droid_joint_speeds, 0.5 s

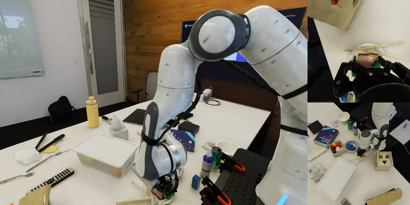R joints 27 48 0 -133 48 181 75, 405 136 19, 0 -1 -100, 99 -14 0, 86. Camera 92 549 642, 61 -72 -34, -76 -65 3

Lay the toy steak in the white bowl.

[0.02, 0.00, -0.01, 0.00, 0.01, -0.01, 0.00, 0.58]
